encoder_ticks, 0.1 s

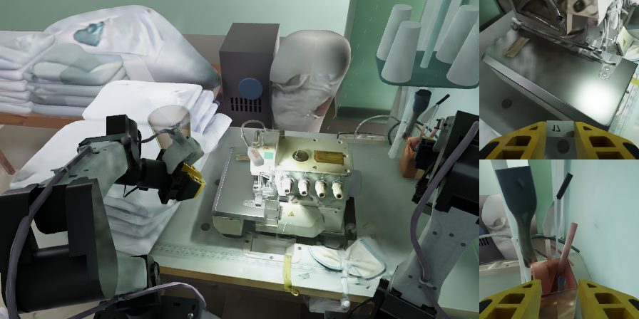R joints -27 98 30 57 -14 -3, 405 -385 161, 96 -22 -17, -23 -97 0, 28. L joints 15 62 38 -44 52 65, 238 154 168, 43 -70 -58, -86 -51 -2, 21. Camera -252 -19 699, 72 12 -68, 11 -99 -5
1741,3158,2385,2701,1894,2015,28,2217,2757,2478,1548,2641,2783,21

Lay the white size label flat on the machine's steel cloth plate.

1727,3118,2374,2687,1874,2015,28,2092,2731,2442,1656,2600,2635,17
